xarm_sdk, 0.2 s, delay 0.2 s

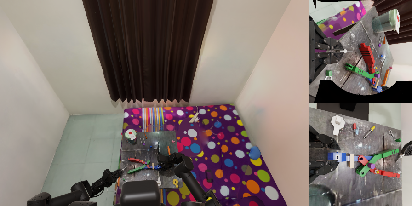R 387 -117 39, -3 49 -87, 100 5 -1, 27. L 355 189 25, 62 -56 -55, -67 -74 0, 7. Camera -40 -46 1335, 65 -2 -76, 0 -100 2
right.set_servo_cartesian([386.6, -116.6, 39.1, -179.6, -29.5, 92.6])
right.set_gripper_position(209)
left.set_servo_cartesian([355.2, 189.3, 24.6, 179.9, -56.6, -42.0])
left.set_gripper_position(53)

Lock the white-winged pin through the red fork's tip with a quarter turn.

right.set_servo_cartesian([386.6, -116.7, 39.1, -179.7, -29.5, 92.5])
right.set_gripper_position(0)
left.set_servo_cartesian([359.2, 173.6, 84.0, 199.8, -62.0, -68.4])
left.set_gripper_position(0)
